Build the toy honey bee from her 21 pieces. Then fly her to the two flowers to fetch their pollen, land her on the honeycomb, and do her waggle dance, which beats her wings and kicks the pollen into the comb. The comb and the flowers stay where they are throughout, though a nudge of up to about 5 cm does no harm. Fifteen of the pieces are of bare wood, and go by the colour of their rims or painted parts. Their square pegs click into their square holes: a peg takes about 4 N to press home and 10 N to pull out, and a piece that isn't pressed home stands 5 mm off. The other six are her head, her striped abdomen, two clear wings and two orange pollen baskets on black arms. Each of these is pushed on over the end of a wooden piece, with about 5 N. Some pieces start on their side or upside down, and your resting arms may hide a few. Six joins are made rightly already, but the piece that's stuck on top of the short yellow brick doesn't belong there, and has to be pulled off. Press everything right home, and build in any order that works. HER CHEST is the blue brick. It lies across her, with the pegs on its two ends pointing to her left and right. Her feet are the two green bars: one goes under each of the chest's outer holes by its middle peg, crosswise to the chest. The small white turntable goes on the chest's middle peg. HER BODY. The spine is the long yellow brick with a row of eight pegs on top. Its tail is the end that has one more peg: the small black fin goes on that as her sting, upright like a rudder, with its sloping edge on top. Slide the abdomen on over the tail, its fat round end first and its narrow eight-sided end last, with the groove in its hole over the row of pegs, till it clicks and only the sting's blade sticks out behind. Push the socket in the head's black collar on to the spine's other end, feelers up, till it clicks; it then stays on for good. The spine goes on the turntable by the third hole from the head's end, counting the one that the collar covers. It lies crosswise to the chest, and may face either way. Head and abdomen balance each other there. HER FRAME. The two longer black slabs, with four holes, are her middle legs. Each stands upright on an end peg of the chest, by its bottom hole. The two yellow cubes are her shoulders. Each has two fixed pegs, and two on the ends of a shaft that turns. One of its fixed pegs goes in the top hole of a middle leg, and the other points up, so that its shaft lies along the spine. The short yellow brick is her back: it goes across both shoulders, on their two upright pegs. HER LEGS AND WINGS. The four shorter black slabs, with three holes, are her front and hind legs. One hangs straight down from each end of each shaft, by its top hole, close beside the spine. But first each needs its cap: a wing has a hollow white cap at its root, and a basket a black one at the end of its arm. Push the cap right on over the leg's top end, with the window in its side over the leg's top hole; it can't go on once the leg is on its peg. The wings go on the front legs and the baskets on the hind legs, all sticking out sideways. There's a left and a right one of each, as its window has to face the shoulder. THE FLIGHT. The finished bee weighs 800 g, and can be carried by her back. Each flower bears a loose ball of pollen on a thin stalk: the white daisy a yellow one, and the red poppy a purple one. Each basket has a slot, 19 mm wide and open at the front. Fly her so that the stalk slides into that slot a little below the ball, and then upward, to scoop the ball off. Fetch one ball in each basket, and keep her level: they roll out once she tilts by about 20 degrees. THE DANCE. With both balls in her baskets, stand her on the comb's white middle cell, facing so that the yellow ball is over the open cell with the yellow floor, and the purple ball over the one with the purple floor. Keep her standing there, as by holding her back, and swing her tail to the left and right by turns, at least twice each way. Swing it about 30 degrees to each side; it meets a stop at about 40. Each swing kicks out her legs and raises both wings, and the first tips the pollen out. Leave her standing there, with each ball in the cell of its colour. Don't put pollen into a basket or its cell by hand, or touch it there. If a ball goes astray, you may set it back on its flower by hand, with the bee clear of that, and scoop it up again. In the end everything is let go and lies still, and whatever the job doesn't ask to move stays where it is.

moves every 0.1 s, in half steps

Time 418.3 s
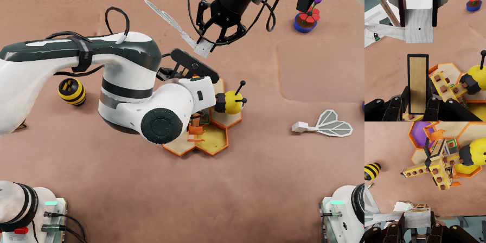C569 R514668369453579461584527454039e619596301 L501684355513573567584527454031e387591280

R504500498 L504506500
L504504500
L502504502
hold
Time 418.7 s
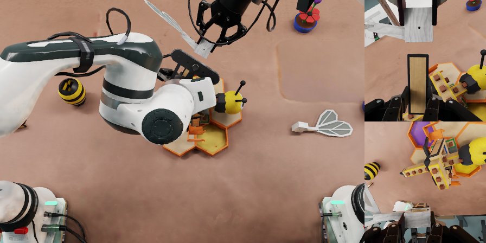C569 R514668369453579461584527454039e619596301 L501685355513573567584527453031e387591280

hold
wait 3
R496506494496504502490
R490510490494508504490
R488512488492508504490
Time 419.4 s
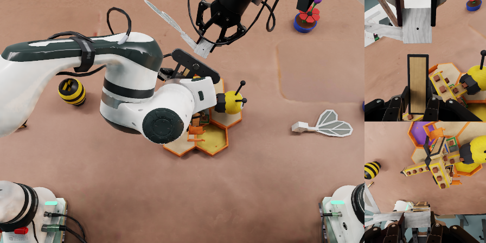C569 R514667369452578460584527453039e619597301 L501685355513573567584527454031e388591280

R492514488494508502490
R494516490496506502490
R494514492498506500490
R494512494500506500490
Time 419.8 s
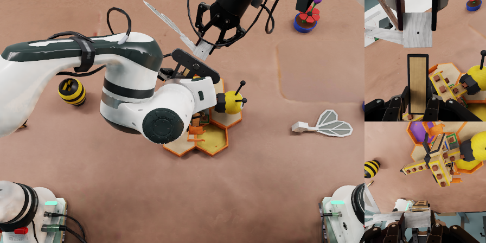C569 R513668368451577459584527452039e619597301 L501685355513573567584527454031e388591280

R494512494500506500490
R494512494500506500490
R492512494500506500490
R492512494500506500490
R492510494
R496508494
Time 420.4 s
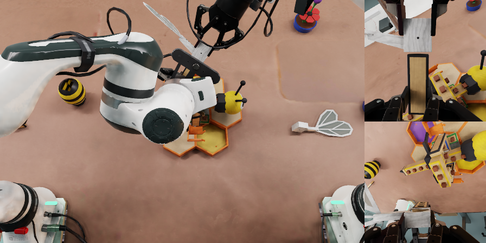C569 R512670367451577459583527451039e619597301 L501685355513573567584527454031e388591280

R498502494
R500498496
R502496496
R502494496
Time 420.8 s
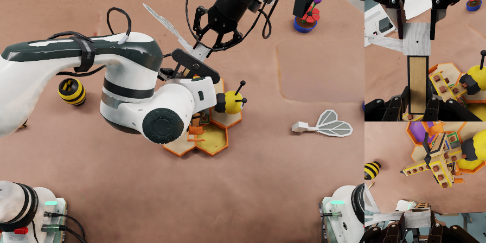C569 R512671367450577459582527450039e619596301 L501685355513573567584527454031e388591280

R502496496
R502498496
hold
hold
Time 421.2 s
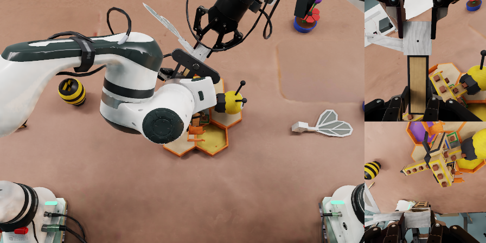C569 R512670366450577460582527450039e619596300 L501685355513573567584527454031e388591280

R500504498
R498504498
R498504498
R496504498
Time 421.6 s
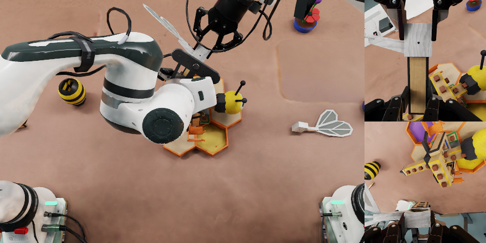C569 R512670366450577460582527450039e619596300 L501685355513573567584527454031e388591280

R496504496
R494506494
R494506494
R494506494
R496504494
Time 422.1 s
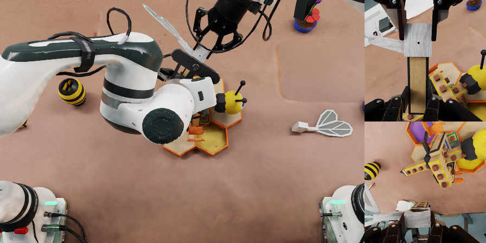C569 R512671366450577460582527450039e619596300 L501685355513573567584527453031e388591280

R496504496
R496504496
R496504496
R496502496
R496502496 L502496500
R496502496 L502496500
R496502496 L502496500
R500500500496498502490 L502496500
R502500504494496502490 L502496500
R502500504494496502490 L502496500
R502500506494496502490 L502496500
R502500506496494502490 L502496500
R500502506496494502490 L502496500
R500502506496494502490 L502496500
R500504506496494502490 L502496500
R498504504496494502490
R498504504496494502490
R498506504496494502490
R496506502496494502490
R496508500496494502490
R494508500496494502490
R494510498496494502490
R492512496496494502490
R492512496496494502490
R492512496496494502490
R492512496496494502490
R492512496496494502490
R492512496496494502490
R492512496496494502490
R492512496496494502490
R492512496496494502490
R502498504498498502490
R512486512500500500490
R512486514498498500490
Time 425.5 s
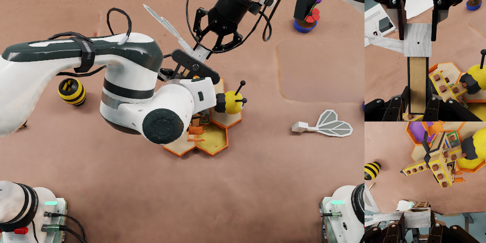C569 R512671366450577460582527449039e619596300 L501685355513573567584527453031e388591280

R512486516498494500490
R508490512496494500490
R504494508496494500490 L496506498
R504496510 L492512498
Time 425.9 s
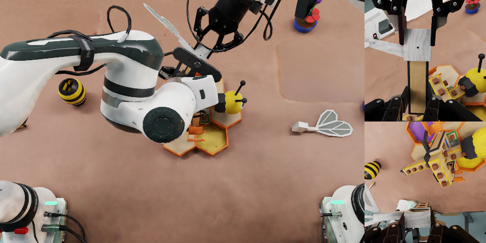C569 R512670366450576460582527449039e619596300 L502683355514573567584526453031e388591280

R504498512 L490514498
R504498512 L490514498
R504498512 L490514498
R504498512 L490514498
R506496512 L490514498
R506494514 L490512498
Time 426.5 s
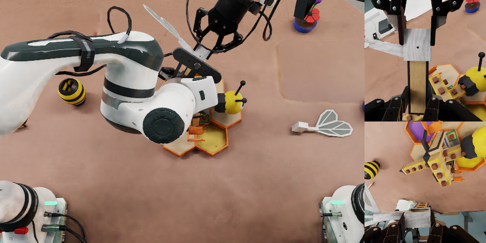C569 R512671366450576459582527449039e619596300 L502684355514573567584527453031e388591280

R506494514 L492510500
R506492514 L492508500
R504492510 L494504500
R502496508
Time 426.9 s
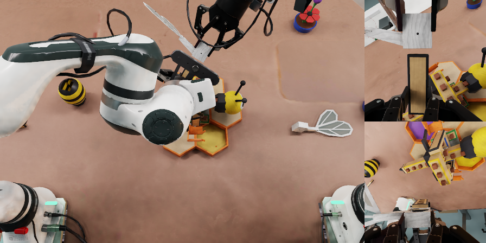C569 R512669367450575457583526450039e619597302 L500686355512574567584528453031e388591280

R500504504 L506492502
R500510500 L508488502
R502512500 L508488502
R502510500 L508488502
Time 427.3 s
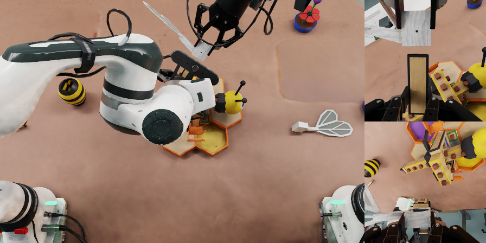C569 R513669367450575457583526450039e619597302 L500686355512574567584528453031e388591280

R500508500 L508490502
R500504500 L506492500
L504496500
hold
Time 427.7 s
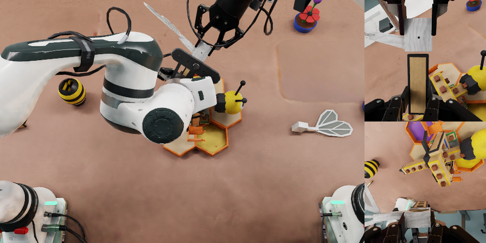C569 R513670367451576457583526451039e619597302 L501685355513573567584527453031e388591280

hold
hold
hold
hold
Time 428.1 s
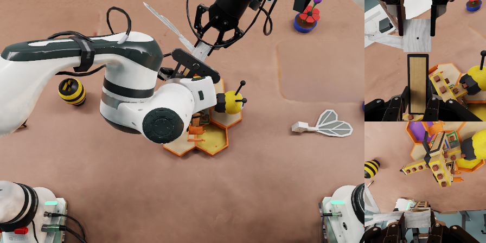C569 R512670368451576458583526451039e619597302 L501685355513573567584527453031e388591280

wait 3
R500500496
R500500496502502500490
R500500496
R500498496
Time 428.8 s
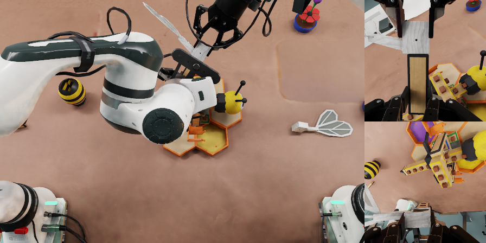C569 R512670368450576458583527450039e618597302 L501685355513573567584527453031e388591280

R502498494
R502496494
R504496494
R502496494
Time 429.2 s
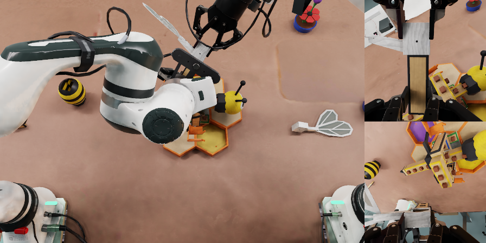C569 R512670367450576459583527450039e619597302 L501685355513573567584527453031e388591280

R502496494
R500498494
R500500496
R500500496
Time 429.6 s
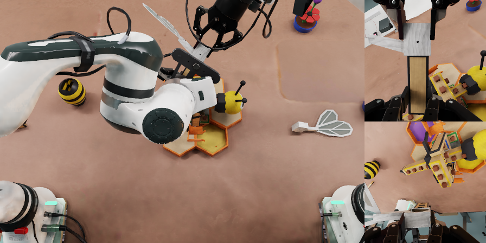C569 R512670367450576459583527450039e619597301 L501685355513573567584527453031e388591280

R498500496
R498500496
R496502494
R496502494
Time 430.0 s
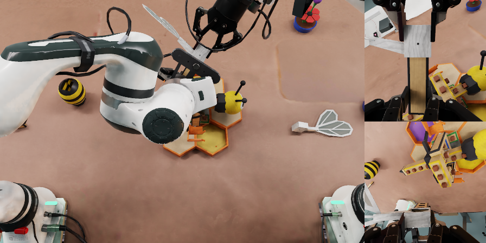C569 R512671366451577459583527450039e619597301 L501685355513573567584527453031e388591280

R494502494
R494504492
R496504494
R498502496
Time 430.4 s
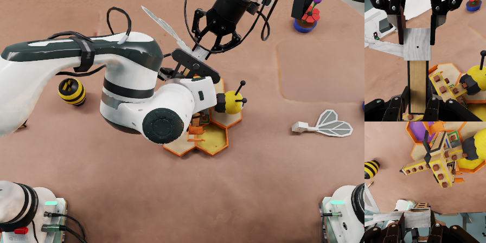C569 R511671366451577459583527451039e619597301 L501685355513573567584527453031e388591280

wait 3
R496506492 L500500500
R490512484496500502490 L502498502
R486516480494498504490 L502498502
R484518478492498504490 L502496504
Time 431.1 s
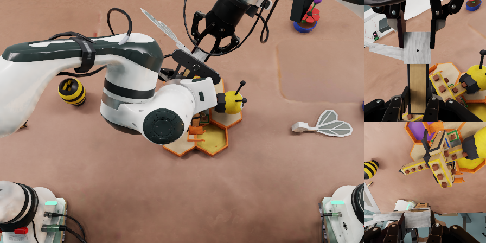C569 R510673364451577459583527451039e618596301 L501685355513573567584527453031e388591280

R482518478492498506490 L500494504
R480518478492498506490 L500494506
R478520478492496506490 L500492508
R474522474494496506490 L500490510
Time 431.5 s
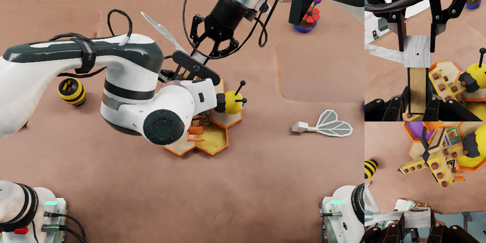C569 R510674363450576458582526449039e618596300 L501686354513574566584527453031e388591280

R472524470492496506490 L506482514
R468528464492496508490 L510474520504500498490
R468530460490492504490 L514468522
R470530462488486502490 L514466526504502496490
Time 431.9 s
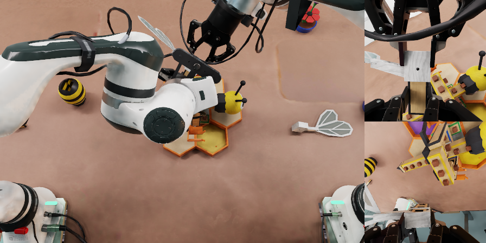C569 R507676361449575457582527449039e618596300 L502685355513574566585526454031e388591280

R474530468488490502490 L512466526
R472534464488492504490 L516460532506502496490
R472534464488490502490 L516460532506502496490
R472532464490486498490 L516460532506502496490
R476526470492490498490 L512468526506502498490
R480522476496492500490 L508476522
R482520478496494500490 L508478520
R484516482498494498490 L506482516504502500490
R488512486500496498490 L504486514
R492508488 L502490510
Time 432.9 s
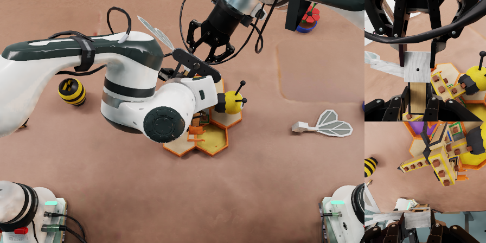C569 R507676361449575458582527449039e618596300 L502685355513574566585526454031e388591281

R494506492502496498490 L500496506502502502490
R498502494504498498490 L498500502
R498502496
R498502494
R498502494
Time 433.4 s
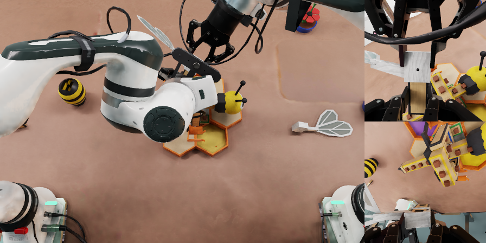C569 R507676361449575459582528449039e618596300 L502685355513574566585526454031e388591281

R498502494
R498502494
R498502494
R498502494
R498502494
R500502496
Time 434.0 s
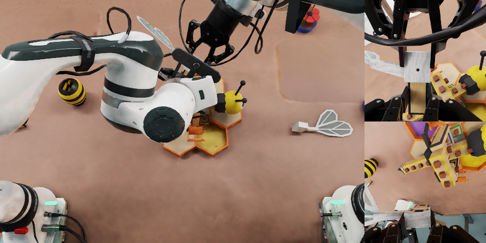C569 R507676361449576459582528450039e618596300 L502685355513574566585527454031e388591281

R500500496
hold
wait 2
L500498500
R500498500 L500500500498498498490
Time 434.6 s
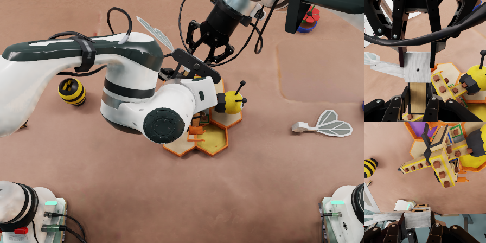C569 R507677361450576459582528450039e618596300 L501685355513573567584527453031e388591281

L500500500498498498514
L500500500498498498513
L500500500498498498513
L502500498498498498506
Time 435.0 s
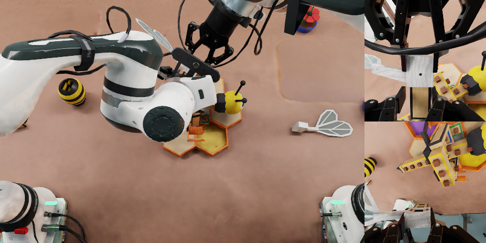C569 R506677360450576459583528451039e618596299 L501685356513573567585527454044e388591281

R504496508 L504500494
R506496512 L506502490
R506496512 L504502490
R506496512 L504504490
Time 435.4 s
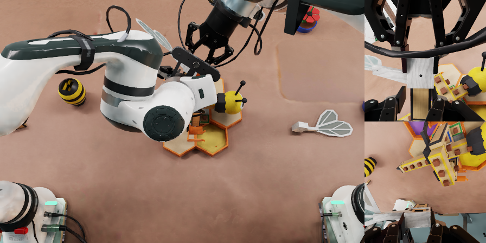C569 R507677360450576459583527451039e618596299 L501684356513573567585527454044e388591281

R504496508 L502504492
R502496506 L502504494
R498496502 L500504494
R526498504504500498490 L498492484
